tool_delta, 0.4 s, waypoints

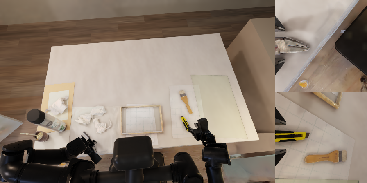R 360 1090 209, -22 76 61, 94 0 33, 45. L -345 1172 89, -7 99 7, -72 0 -69, 51. Camera 1184, -1 92 40, 100 1 0

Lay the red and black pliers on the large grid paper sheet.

R500500500500500500501 L502500503500500500499
